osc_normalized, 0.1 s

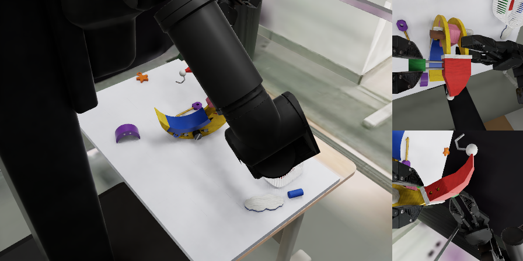R 336 -9 189, 41 90 -15, 84 -31 44, 34. L 354 100 233, -69 -26 -68, -72 27 63, 24. Camera -320 -720 898, 45 58 -68, 79 -61 0

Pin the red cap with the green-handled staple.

[0.000, 0.000, 0.000, 0.000, 0.000, 0.000, 1.00, -0.011, -0.028, 0.000, 0.000, 0.000, 0.000, 1.00]
